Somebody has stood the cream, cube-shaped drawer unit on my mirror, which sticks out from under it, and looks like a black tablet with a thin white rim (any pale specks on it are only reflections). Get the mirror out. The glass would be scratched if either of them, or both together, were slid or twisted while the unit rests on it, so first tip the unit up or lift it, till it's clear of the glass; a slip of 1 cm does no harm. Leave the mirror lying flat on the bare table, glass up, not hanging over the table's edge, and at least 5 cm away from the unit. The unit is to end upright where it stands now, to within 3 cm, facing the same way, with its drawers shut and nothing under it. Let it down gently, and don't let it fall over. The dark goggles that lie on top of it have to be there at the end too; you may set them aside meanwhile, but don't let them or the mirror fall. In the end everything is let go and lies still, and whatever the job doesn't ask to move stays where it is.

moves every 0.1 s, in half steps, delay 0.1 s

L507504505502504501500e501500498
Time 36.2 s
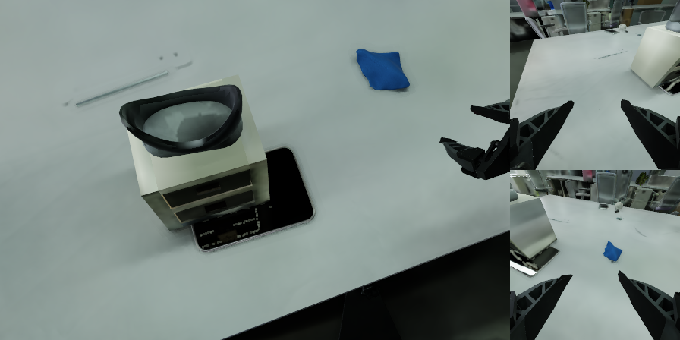C567 R570675345450560562576497565082e590660230 L377675277503560580600501496083e433661177

L528512515504512500500e504502495
L560526528509522499500e511504489
L589534537515530500500e515506482
L611538539522534498500e521506478
L625536538526534493500e524506477
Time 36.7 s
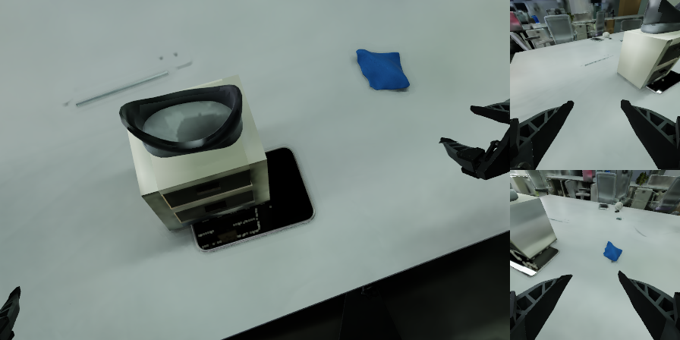C567 R570675345450560562576497565082e590660230 L393679285520549585597504475083e435661174

L631532532531530486500e525506475
L627522526534524483500e525504473
L615516515533518481500e523504475
L598508506529512481500e522502476
L577504500524506482500e519502479
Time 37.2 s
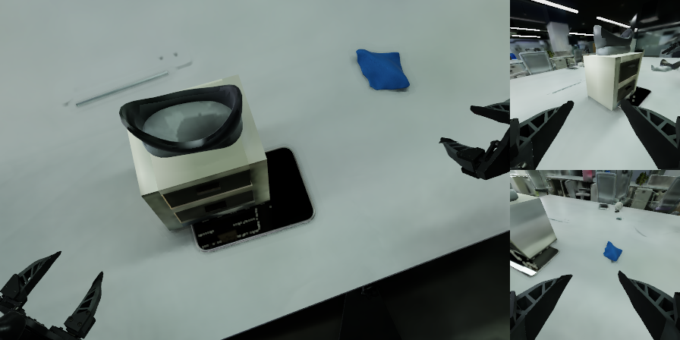C567 R570675345450560562576497565082e590660230 L423681292541517589591503458083e440663169

L555502496519504484500e515500484
L532504495511502489500e508500490
L511504498e504500495
L504502500
hold
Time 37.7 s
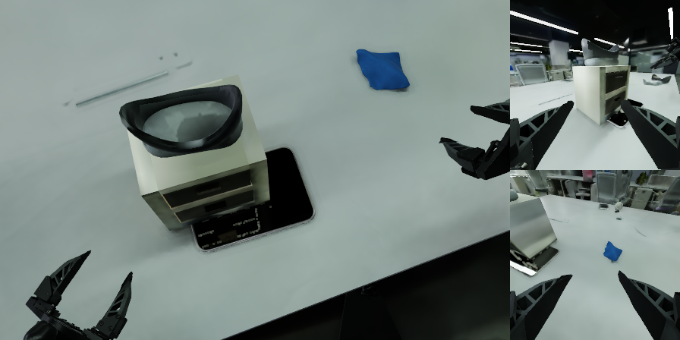C567 R570675345450560562576497565082e589661229 L430681292544505590590500456083e443663167

hold
hold
R480510490500498500460 L512502507500500500460
R460520480501496503460 L523502513500500500460
R443530471501492503460 L533500519500500500460
R439532470499492502460 L535498520500500500460
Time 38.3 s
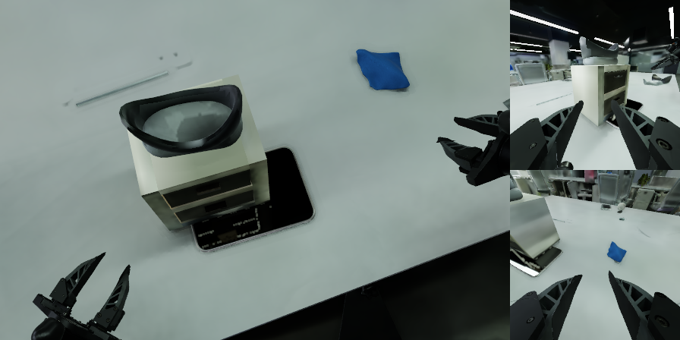C567 R565678342448559561575498566043e587662227 L433682293543505590590500457045e444663167

R440532472499492502463 L537498521500502500462
R439532474501492503479 L534498522500502500477
R437534473502492501500 L535498525
R437532473502492501500 L536496523
R437532473501492503500 L536496523
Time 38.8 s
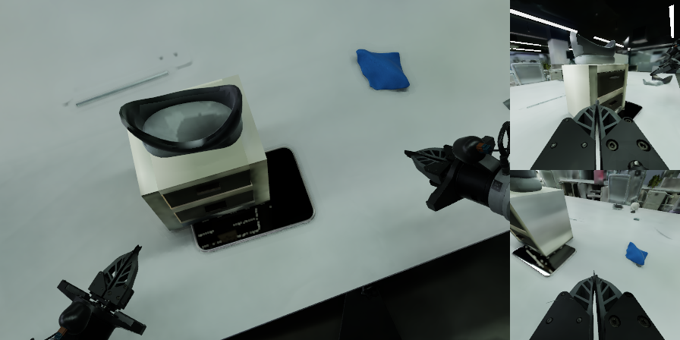C567 R548686335442558558570498572000e580666220 L443682299544506590590500456000e447665170

R437534475499492502500 L534498522
R436534477499492502500 L534498522
R435532479501492503500 L536498523
R434534481501494503500 L536496523
R436536482499494502500 L536496523
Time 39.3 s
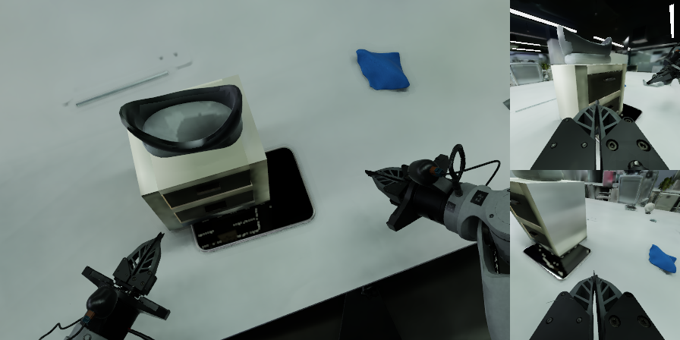C567 R533694330438556555565498576000e574667216 L451682304544506590590500456000e451666172

R436536483499492502500 L534496522
R435536485499492502500 L536498523
R434534487500492504500 L536498523
R436532494501492503500 L534498522
R443530497499494502500 L531498519
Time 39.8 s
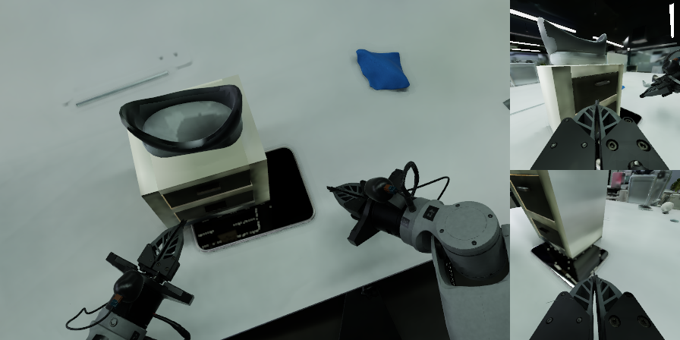C567 R517703327433555551560499580000e568669214 L460682310544506590590500456000e454667175

R449524499501494503500 L526498516
R460520499 L520498514
R474514501 L513500510
R478510502500496500500 L512500507
R480510503 L510500508
